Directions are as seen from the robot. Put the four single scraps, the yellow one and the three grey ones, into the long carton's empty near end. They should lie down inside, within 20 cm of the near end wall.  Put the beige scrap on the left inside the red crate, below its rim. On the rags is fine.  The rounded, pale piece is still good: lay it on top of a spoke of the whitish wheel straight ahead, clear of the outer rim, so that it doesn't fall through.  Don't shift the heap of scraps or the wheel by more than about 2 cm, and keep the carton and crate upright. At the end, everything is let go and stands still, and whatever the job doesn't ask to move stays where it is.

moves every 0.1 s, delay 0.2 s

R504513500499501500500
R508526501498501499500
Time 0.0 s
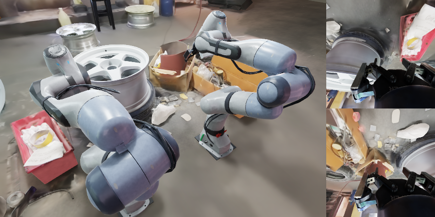C542 R542636516476588541414500448088e607594381 L390641419477590537415500447088e482593302

R514547501495502498500
R520562504494504498500
R526576506492505496500
R530583507490506494500
R531587507488507493494
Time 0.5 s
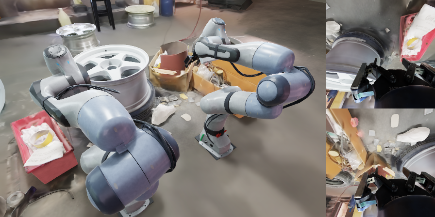C542 R545652515477591534413496451088e606592383 L390641419477590537415500447088e482593302

R531588508487507492494
R531588509487507491494
R532589509486508491500
R533590509485508490500
R533591508485508490500
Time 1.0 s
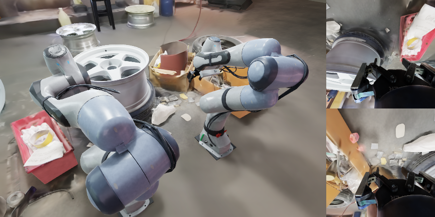C542 R555683515485597521408494460082e597581397 L390641419477590537415500447088e482593302

R533590508486507490500
R532588509487506490500
R529577510490505491500
R525566512492504493500
R517551512494502495500
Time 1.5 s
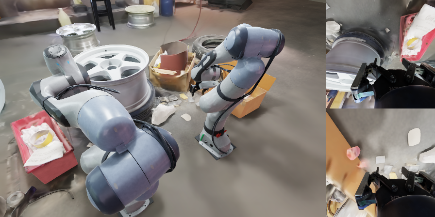C542 R565714515495600506405497470082e584569428 L390641419477590537415500447088e482593302

R512539511496501496500
R507527510497501497491
R504519508499501499491
R502511507500500500492
R501505506
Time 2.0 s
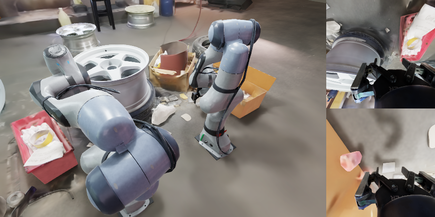C542 R570729516500600499404500473074e575570452 L390641419477590537415500447088e482593302

R499502505
R498501505
R498501504
R498501504
R498501504
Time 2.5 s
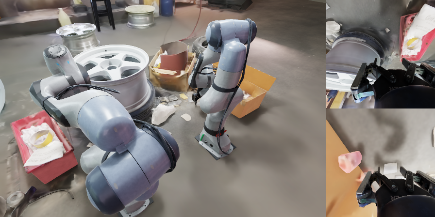C542 R571731517500600500404500473074e573571455 L390641419477590537415500447088e482593302

R498501503
R499501502
hold
hold
hold
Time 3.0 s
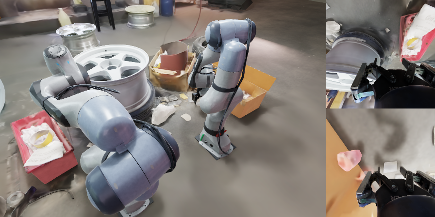C542 R570731518500600500404500472074e572571455 L390641419477590537415500447088e482593302

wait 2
R499502498500499500500
R499504496500498500500
R499505496
R500506496
R501505497
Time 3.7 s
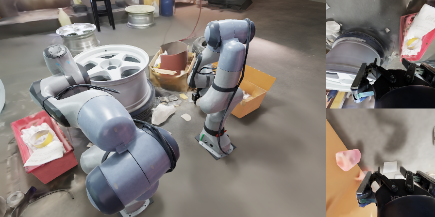C542 R570731518500600500404500472074e572571456 L390641419477590537415500447088e482593302

R502504497
R502502498
R502501498
hold
hold
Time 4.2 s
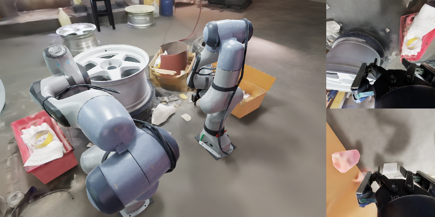C542 R570733517500600500404500471074e571572458 L390641419477590537415500447088e482593302

hold
hold
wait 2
R501500499500500500460
R500500499500500500460
R500500499500500500460
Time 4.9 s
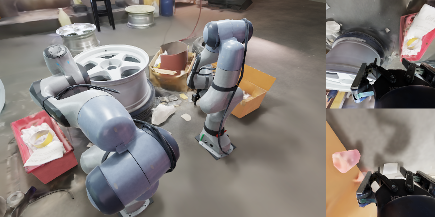C542 R570733517500600500404500471074e571572458 L390641419477590537415500447088e482593302

R500500499500500500460
R500500499500500500460
R500500500500500500460
R500500500500500500460
R500500500500500500460
